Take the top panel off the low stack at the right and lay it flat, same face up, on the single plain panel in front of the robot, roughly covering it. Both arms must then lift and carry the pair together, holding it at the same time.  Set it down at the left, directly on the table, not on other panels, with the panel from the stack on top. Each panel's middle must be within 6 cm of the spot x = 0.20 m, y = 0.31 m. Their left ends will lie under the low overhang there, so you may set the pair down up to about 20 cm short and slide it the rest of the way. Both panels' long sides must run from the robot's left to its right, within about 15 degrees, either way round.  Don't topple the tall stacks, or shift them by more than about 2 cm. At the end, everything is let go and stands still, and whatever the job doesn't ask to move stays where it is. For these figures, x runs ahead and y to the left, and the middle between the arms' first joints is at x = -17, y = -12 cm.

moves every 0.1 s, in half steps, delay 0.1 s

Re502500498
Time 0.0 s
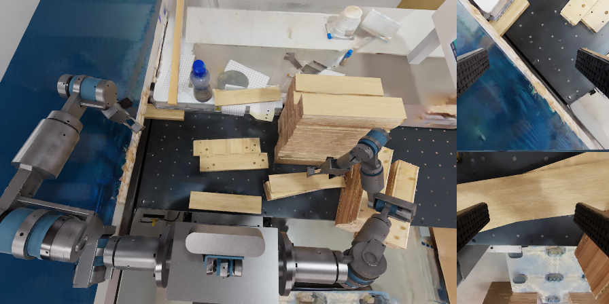C570 R609757312499600504600501494092e652723277 L418696352501596529568521430093e418597249

R502510500500508500500e506500494 L506494502
R502514502500516500500e513498487 L506494502
R504518504500522500500e519494485 L504496500
R506520506500528502500e525494478
R506524506500532504500e528492472
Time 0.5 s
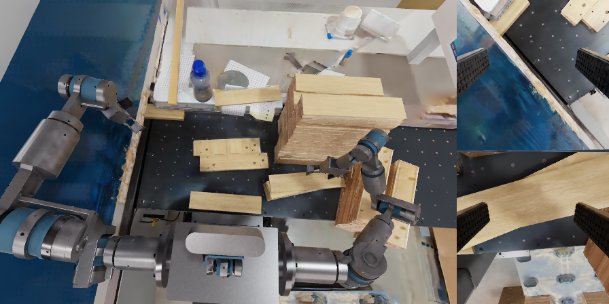C570 R609759313498600506598503480092e655722275 L418696352501596529568521430093e418597249

R506528504500536504500e532492468
R506530502500542506500e534490464
R506532502501544508500e536488460
R506536498499546508500e535486458
R506536494497550510500e533486456
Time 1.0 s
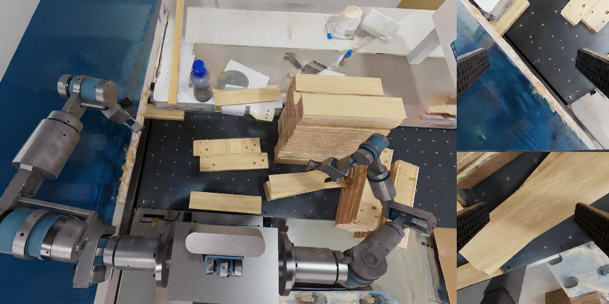C570 R610766315494599510582510444092e664719266 L418696352501596529568521430093e418597249

R505536492497550512500e531486454
R503536492495550512500e529486454
R503534490493548512500e525486458
R503532488493546512500e523486456
R503530486493544512500e521488457
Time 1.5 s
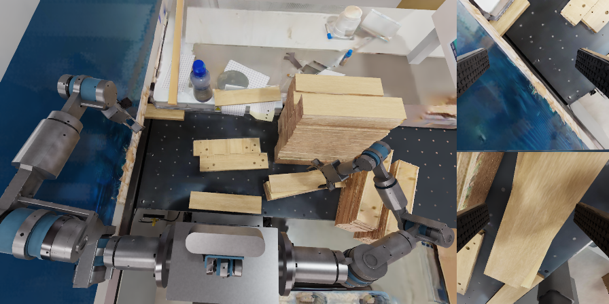C570 R610774314486598511544516412092e672715254 L418696352501596529568521430093e418597249

R503526488493540510500e518490461
R503522488495534508500e514492467
R501518490495528508500e510494471
R503516490494520506500e507496480
R503512492496510502500e505498488
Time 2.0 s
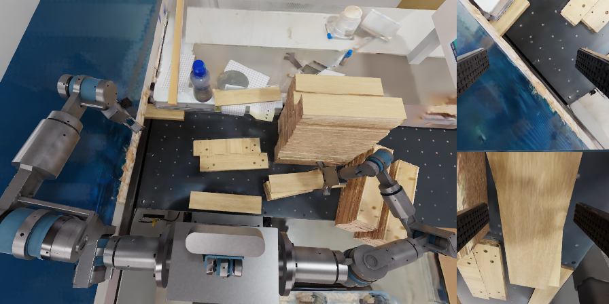C570 R609778312479597512511515402092e676712246 L418696352501596529568521430093e418597249

R504508494e502500496
R502506496
R502508496
R504508494
R504506494
R504506496
R502506496
R502506496
R504506496
R504508494
R504508496
R504506496
R502506496
R502506494
R502514496e500502496
R502528500e500502498
R500530500e500502498
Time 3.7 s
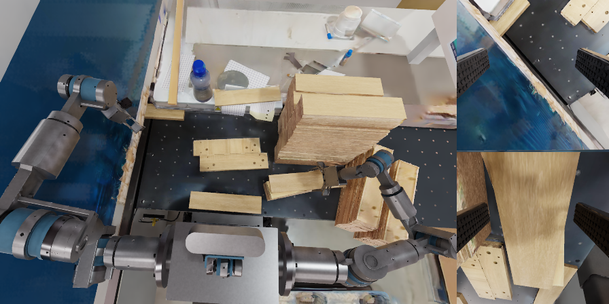C570 R609780312479597512507514401092e676712244 L418696352501596529568521430093e418597249

R502518498e500502498
R502508496
R504506496
R504506496
R504506494
R504508494
R502508496
R502506496
R504506494
R504506494
R504506496
R504506496
R502508494
R502508494
R504506494
R506512500492498499500e491508521
R504520506478498497500e474520562
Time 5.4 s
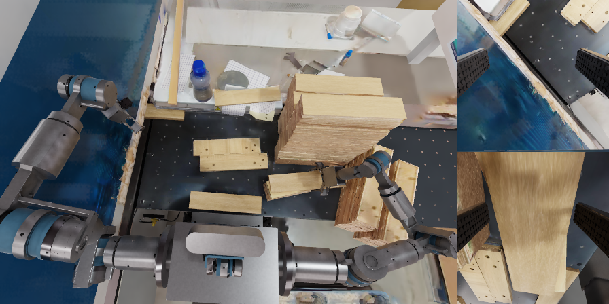C570 R609782313479597511507513401092e676712245 L418696352501596529568521430093e418597249

R498520504474498498500e468520570
R496514498486498499500e482512537
R500508494
R502508494
R504506494
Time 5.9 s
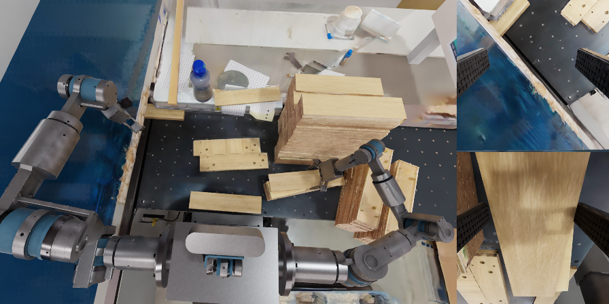C570 R608784315479598500508502400092e672715255 L418696352501596529568521430093e418597249

R504506494
R504508494
R504506496
R504506494
R502506494
R502506494
R504506496
R504508496
R502508494
R504506494
R504506496498500498482
R502506494498500498482
R502506494498498498487
R504506496498500500487
R504506496498500500487
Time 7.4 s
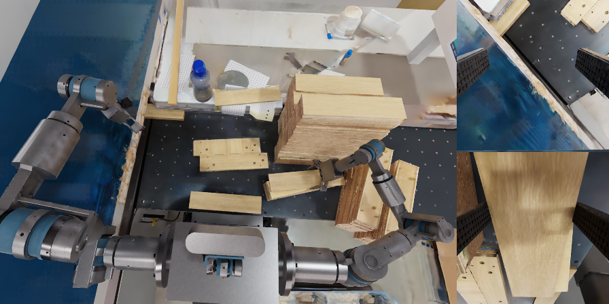C570 R609784315479598500508502400089e672715255 L418696352501596529568521430093e418597249

R504508494
R504508494
R504506494
R504506494
R504506496
R502504498
R500504496
R502504498
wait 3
R500502496
R500502496
R502504498
R502504498
hold
R488498497e495502510
R451488491498496500490e482508533
R411476484496492500490e466514560
R382466473496490500490e447518579
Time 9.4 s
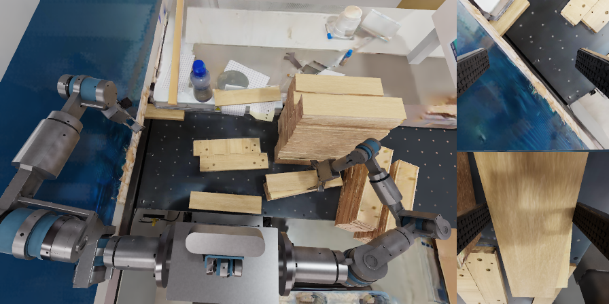C570 R602783313480598498509500400089e669716259 L418696352501596529568521430093e418597249

R367458462498488500490e433520588
R371456456500488500490e423518587
R385458451502490500490e419516579
R405462452502492500490e422514567
R431470462502492500490e435508550
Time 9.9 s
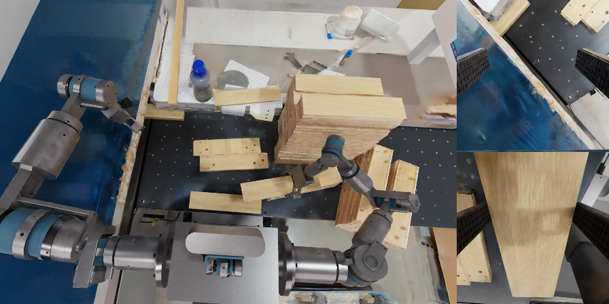C570 R570772302480598496516499401089e652720280 L418696352501596529568521430093e418597249

R460484476502494500490e460504531
R485496489e483502511
R498500496
hold
hold
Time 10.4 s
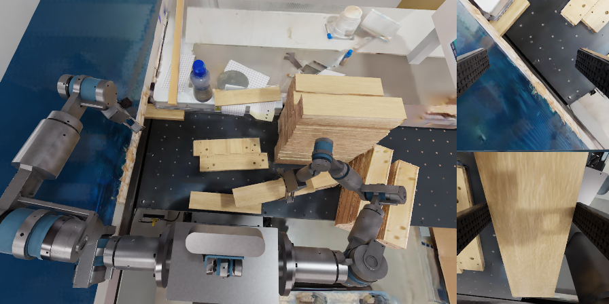C570 R563769298480598497519501402089e644721286 L418696352501596529568521430093e418597249

hold
R496504502e492504504
R480512507502502498490e475514510
R461520512504504498490e451526515
R443526516504504498490e431538516
R425532515504506498490e411546516
R406534510504508500490e392552509
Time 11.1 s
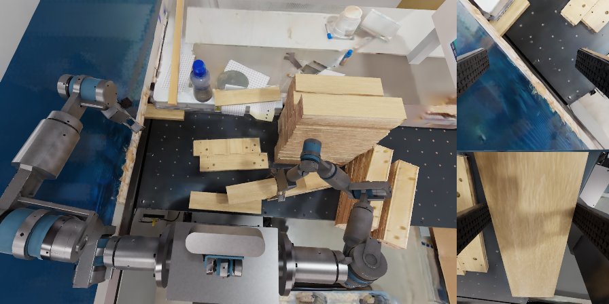C570 R553773301481598500516503401089e631728289 L418696352501596529568521430093e418597249

R398532500502512500490e382556497
R389526489500512500490e371554488
R388522479500514502490e370550476
R390516469498516502490e375544464
R395506462496514502490e379534460
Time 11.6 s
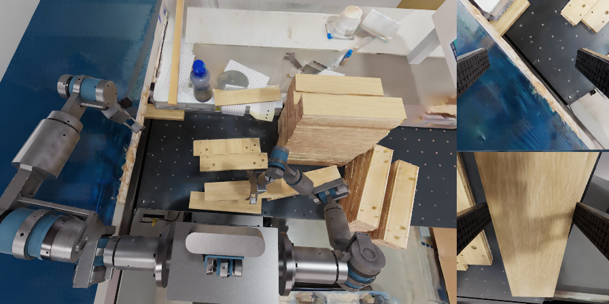C570 R529780301481598503505504400089e603741288 L418696352501596529568521430093e418597249

R411502461496514502490e397524456
R427498460496512502490e415518459
R446496469496508502490e438510468
R469498482e465504480
R490498493e486502493
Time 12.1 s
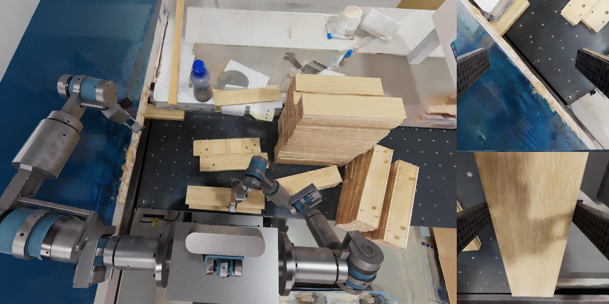C570 R506781291480598502493500400089e577747278 L418696352501596529568521430093e418597249

hold
hold
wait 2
R500528502e515514489
R506592504500502500490e548540465
R516636497e573556443
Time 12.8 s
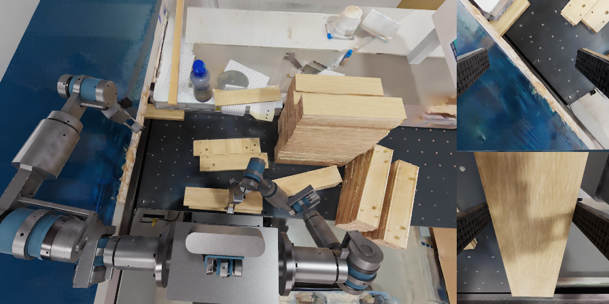C570 R504782290479598502493500400089e576748276 L418696352501596529568521430093e418597249

R519616487e559544448
R511552491e527518476
R502510498
hold
hold
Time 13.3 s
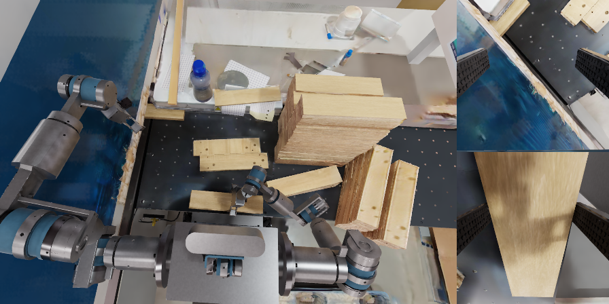C570 R508804290480598502491500400089e587757266 L418696352501596529568521430093e418597249

hold
R498502498
R498504498
R496504498e480512471
R496502498e474514462
R496502496
R496504496
R496504498
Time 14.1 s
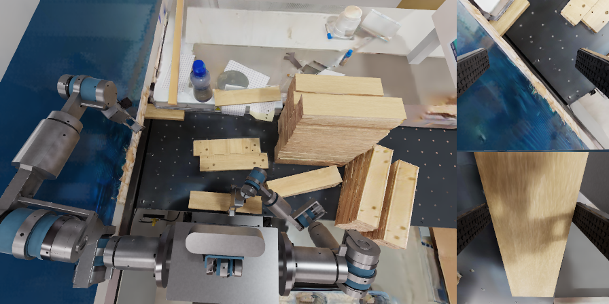C570 R507805289480598502491500400089e584759262 L418696352501596529568521430093e418597249

R498504498e482508473
R498502498500498500490e478508469
R498504498
R500504498
R500504500
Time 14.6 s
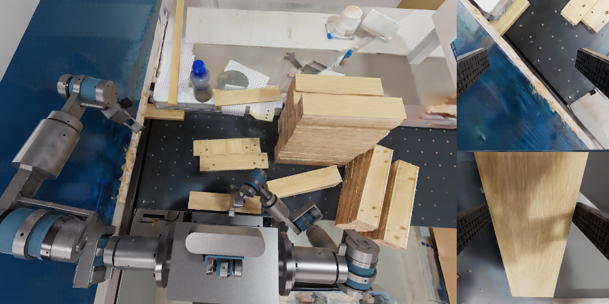C570 R506806289480598502492500400089e581760258 L418696352501596529568521430093e418597249

R500502500500500500514
R500500500500500500505e493502490
Re493502490
hold
hold
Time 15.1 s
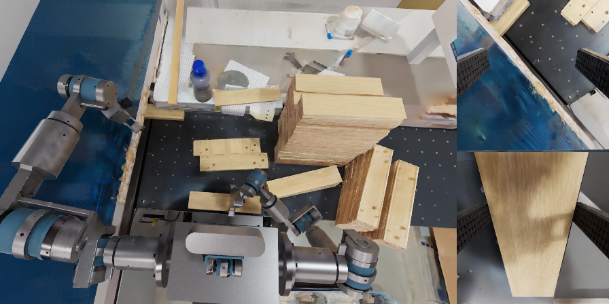C570 R506806289480598502492500400091e581760256 L418696352501596529568521430093e418597249

hold
R500500500501500510500
R498500500501500520500
R500500500502500524500
R500500498502500524500
R502500498501500522500
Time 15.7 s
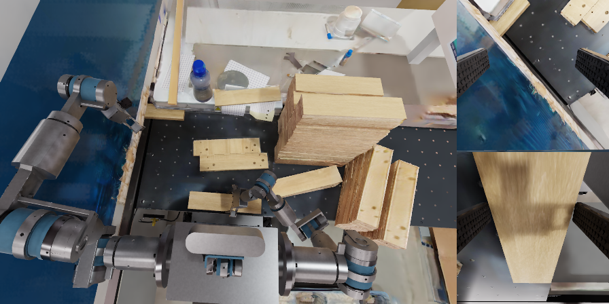C570 R505805289466594503493501400091e588763251 L418696352501596529568521430093e418597249

R502500500501500522500
R502500500501502512500
hold
hold
hold
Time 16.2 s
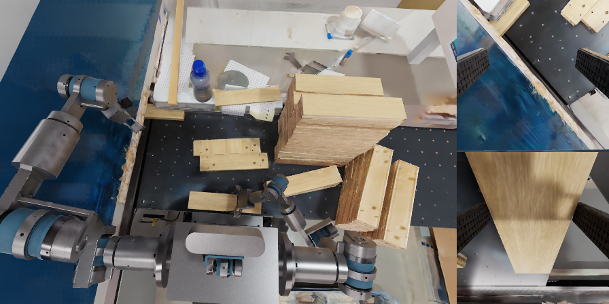C570 R506806289455589504492501400091e597766243 L418696352501596529568521430093e418597250

hold
L498510498498500502500e500500506
L497534490491500509500e505504522
L495564480483502515500e511508543
L490592471475504524500e516514563
L488612463470506530500e519522583
L487624457468510536500e524532597
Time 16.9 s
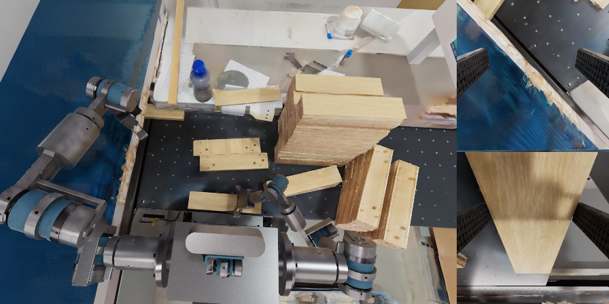C570 R506806289455589504492501400091e597766243 L416712348488598516564520426093e420600260

L485632451468514540500e529544604
L491634448470520540500e531558610
L501634450474526538500e533570612
L519636451476532534500e537586610
L535636450482536529500e539598606
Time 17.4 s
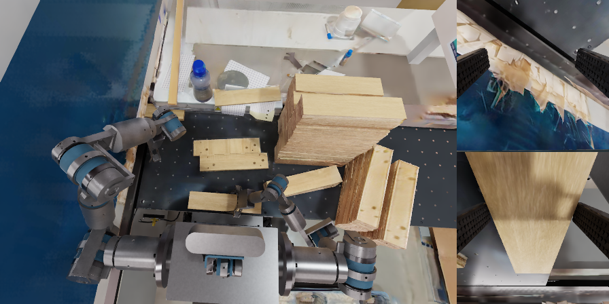C570 R506806289455589504492501400091e597766243 L415747335455589496544519412093e428614287

L557636446487540519500e538606594
L580634439488542507500e535612580
L600628430490540499500e534616568
L611618419493536490500e533614554
L622604408495530480500e531608540
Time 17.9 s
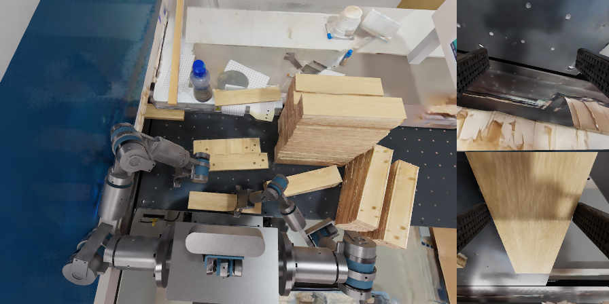C570 R506806289455589504492501400091e597766243 L432778321445583505512514402093e437640309

L622584402493524476500e526598528
L612564407493520476500e523586519
L595546416493514478500e521572511
L572528435495508484500e516550505
L542516461497504490500e512532501
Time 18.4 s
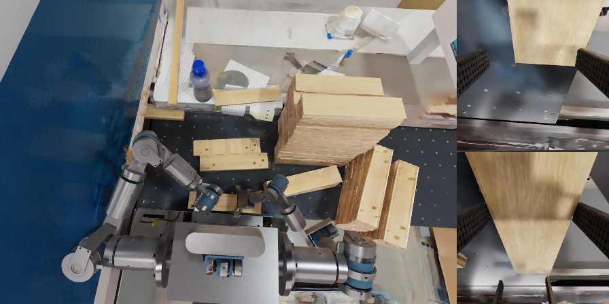C570 R506806289455589504492501400091e597766243 L464799295465593510493508401093e443664316

L515506485e504512500
L502500496
hold
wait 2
R500498500504500504500 L500504498502500504500
R500498500508498505500 L500508498502498506500
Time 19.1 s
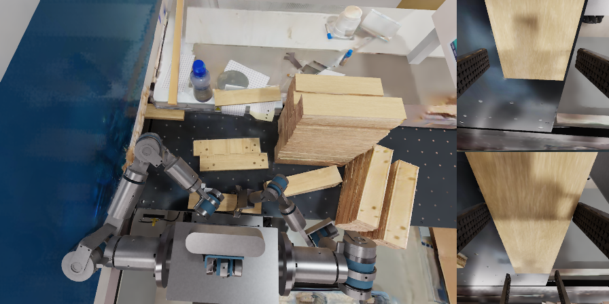C570 R506805289454589505492501400091e598766243 L467801292468594510492508401093e445668316

R500498500508498505500 L500512498500500506500e506536502
R500498502508500505500 L500516498501500508500e502550506
R500498500510500507500 L500516498500498506500
R500500500508500505500 L500514504500500506500
R500502500504500502500 L498508504e494536504
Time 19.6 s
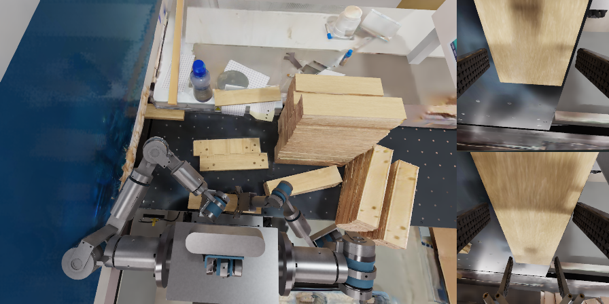C570 R505804289449585511493509401091e602766237 L467804291463592511493509401093e448675316

R500506500 L500508498498500504500
R500510500 L500512498
R502510500 L500512498500500504500
R502508500 L500508500e498542500
R500504502 L500504502500500504500
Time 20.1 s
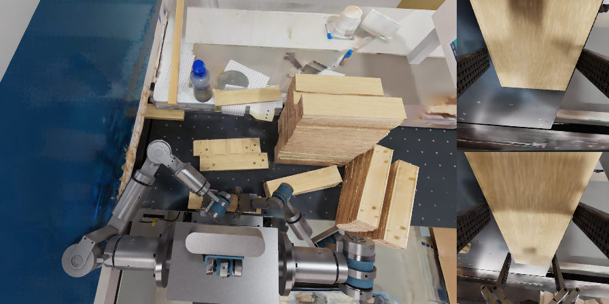C570 R505805289448584513493511401091e604767235 L467806292459590511492509401093e448684316

R500502506 L498502506
R500500506 L498500506500500504500
R500500506 L500500506e500518498
R500500504 L500500504
R500500504 L500500504500500502500
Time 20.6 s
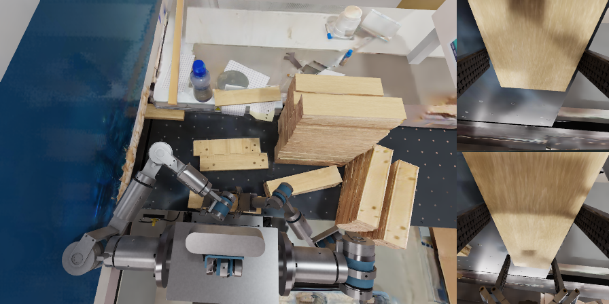C570 R505806290449585513493510401091e604767235 L467807293456589511492509401093e447689315

R500500504 L500500506
R500502502498500500500 L500502502498500502500
R500504502496500500500 L500504500496500504500
R500504502494500500500 L500504500494500504500
R500504500494500500500 L500504498494500502500
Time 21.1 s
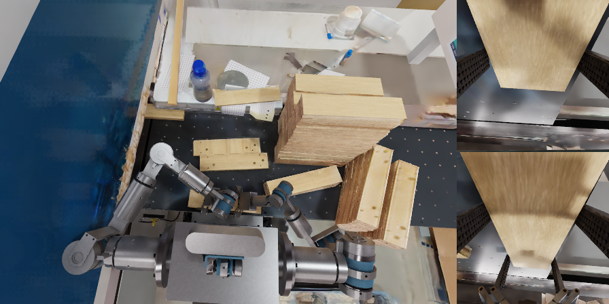C570 R505807291448585511492509401091e604766236 L467807294454588510492507401093e448691315

R500504500494500500500 L500504498496498502500
R500506500494500500500 L500504498496500502500
R500504500494498500500 L500504498494500502500
R500504498494498500500 L500504498494500502500
R500504498494500502500e492500499 L500504498496500502500
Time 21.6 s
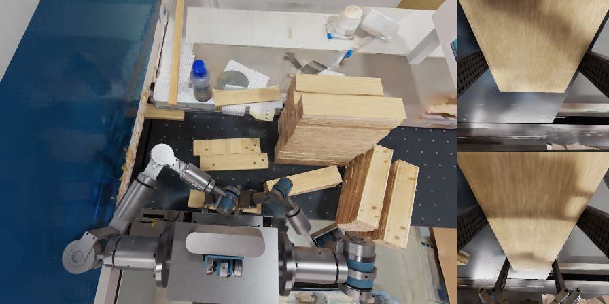C570 R506808291448585506493502400091e603766238 L467808294452588505492502400093e447693315

hold
hold
hold
hold
R500500500500500500483 L500500500498500500482
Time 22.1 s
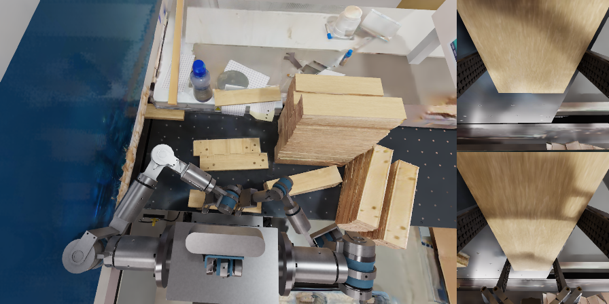C570 R506809291447585504493500400091e602766238 L467809294451587504493500400093e447695315

R500500500500500500483 L500500498498500500482
R500500502502500500486 L500500500500500500487
R500500500502500498486 L500500500500500500487
R500500500500500498486 L500500500500500500486
R500488502 L500488502500502500490
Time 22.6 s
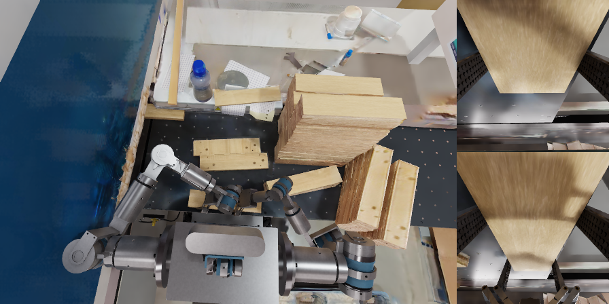C570 R506808291448585504492500400089e602766238 L467809294451587504492500400089e447695315

R500478500500502500490 L500478504500504500490
R500484500 L500484504
R494486502 L492484504
R488480505 L486480507
R484476507 L485478509
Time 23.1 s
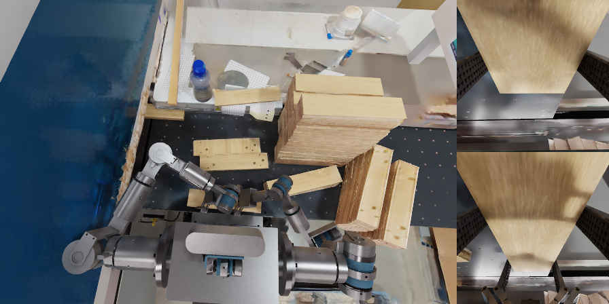C570 R505805291448585505491500400089e600766240 L467805294451587504491500400089e446692316

R484478507 L487476509
R484478507 L487476509e496468504
R486478507500502502490 L487480509500502502490e500466502
R494488502 L492490506
R498498500
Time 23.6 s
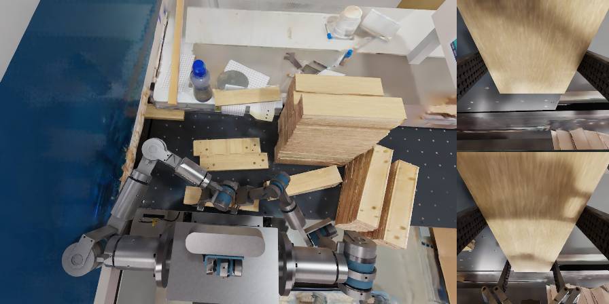C570 R502799293448585505490500400089e595765244 L463799296451587504490500400089e443685318

hold
hold
R490498505 L488496505
R479496509 L479494509
R475494512 L477494513500500502490
R477494511 L477494513e494478502
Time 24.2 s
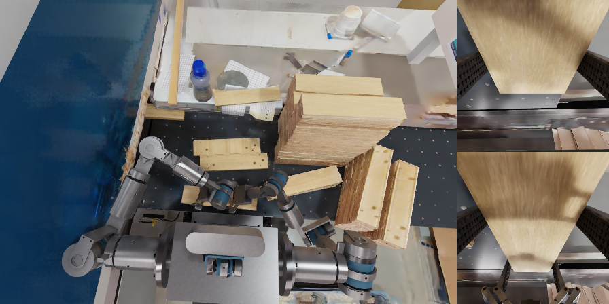C570 R499799294448585505490500400089e593765246 L460798298451587504490500400089e441684318

R477494511 L475496512500502502490e494474502
R475494512 L475494514
R482494507 L485496509
R484498507 L485498509500500502490
R479500509 L479500511
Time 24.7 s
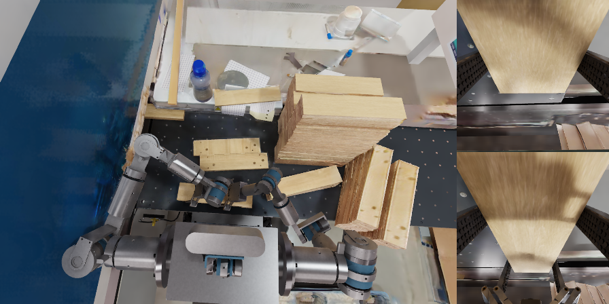C570 R493798297448585505490500400089e588763249 L455797301449586505490500401089e438680320

R475498512 L475500512500500502490
R473498512500502500490 L475500514e494480500
R475498512 L475500514500502502490e494478500
R475498512 L475498514
R484498507 L484498507
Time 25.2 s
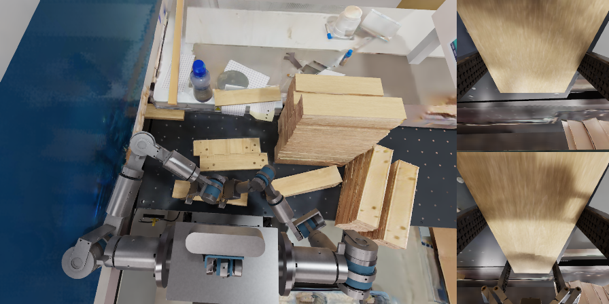C570 R487798300448585506489500401089e583762252 L448797304448585505489499401089e435677320

R484498507e497494518 L484500507502500502490
R477500509e493492522 L479500511
R475498512 L475498514
R475498512 L475500514498502502490
R475500512 L475500514e492488501
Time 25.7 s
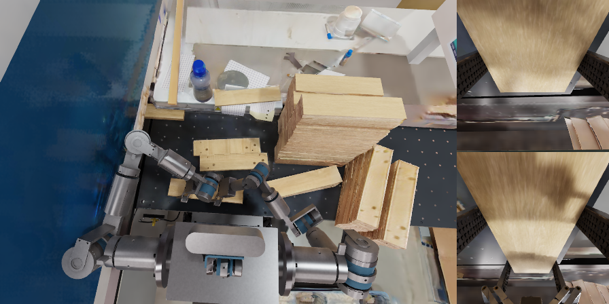C570 R481798302448585506489500401089e580760256 L443797307447585506489500401089e431675321

R475498512 L475500512500500502490e492486501
R484498505 L484498507
R484498507500502500490 L484500507
R479498511e493490520 L479500511500500502490
R475498512e493488522 L477498513
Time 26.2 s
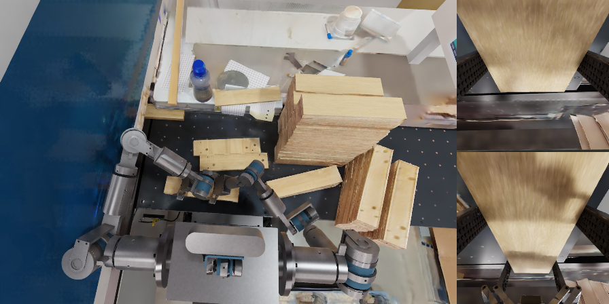C570 R476798305448585506488500401089e576758258 L437797309446584506488499401089e428673322

R475500512 L475500514502500502490
R475498510 L475500512
R475498512 L475498512500502502490
R484498507 L485500509
R484498507 L485500509
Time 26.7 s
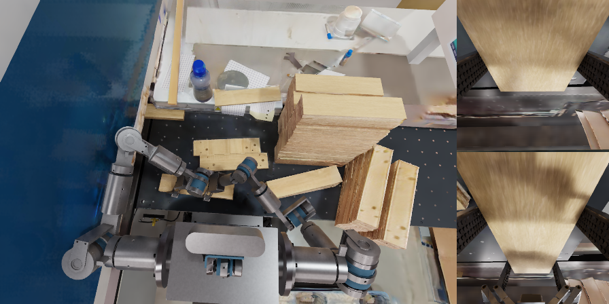C570 R469798308448585506489500401089e573755263 L431797312444583507488500401089e424672323

R479500509 L477500511
R475498512e491486521 L475500514500500502490
R475498512e491486523 L475500512e494492500
R475498512500502500490 L475498512500502502490e494490498
R473498510 L475498514
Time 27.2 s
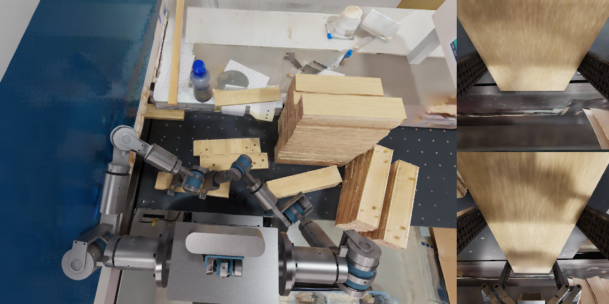C570 R464798311448585506488500401089e570752266 L425797315444582507488500401089e420671323

R484498507 L485500509
R486502507 L486504507500500502490
R479508509 L481508509
R477510511e493488516 L477510511500500502490
R477510511e495488518 L477512511
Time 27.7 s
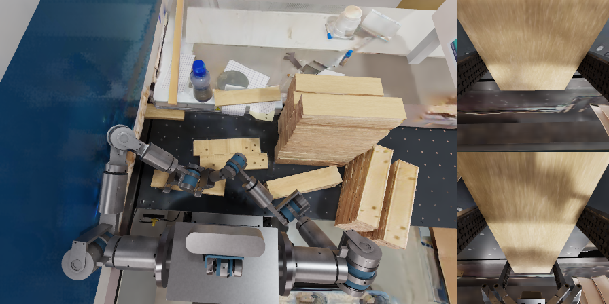C570 R458799313448585506487500401089e566750268 L419798318442581507487500401089e417670323

R477510511 L477512511500502502490
R477508509 L477510511
R477508509500502500490 L479510511
R482506507 L485506509500500502490
R488512505 L488512507
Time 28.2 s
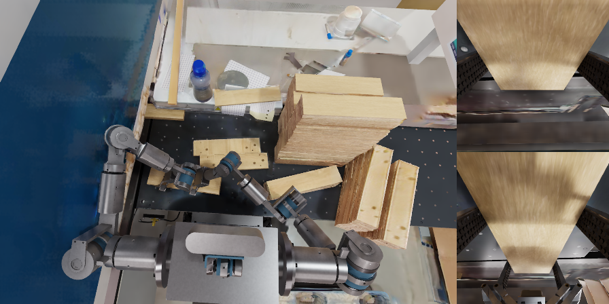C570 R453802316448585507486499401089e562746270 L414800321442581508486500401089e414671323

R488520505e503496510 L488522505
R488522505e505494512 L488526505
R490518505 L490520505e490526503
R496516502 L494516502e492526502
R498516500 L498518500
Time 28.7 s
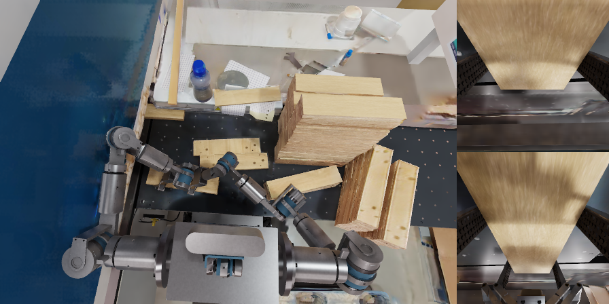C570 R450807317448585507486500401089e562745271 L411806322441580508486500401089e413676324

R500512500 L500514500
R500508500 L500508500
R500504500502500500514 L500504500500502502514
R500500500502500500505e508498507 L500502500500502502505
Re507498510
